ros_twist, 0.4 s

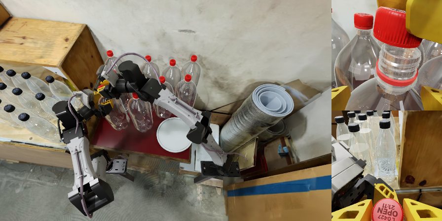R 264 275 371, 14 95 -28, 99 -14 1, 29. L 259 284 295, 80 -59 -9, -58 -80 14, 72. Camera -145 -4 913, 49 0 -87, 2 -100 1

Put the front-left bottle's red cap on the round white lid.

right_twist: {linear: {x: -0.012, y: -0.006, z: 0.022}, angular: {x: 0.07, y: -0.02, z: 0.00}}
right_gripper: {position: 0.023}
left_twist: {linear: {x: 0.000, y: 0.000, z: 0.000}, angular: {x: 0.00, y: 0.00, z: 0.00}}
left_gripper: {position: 0.069}
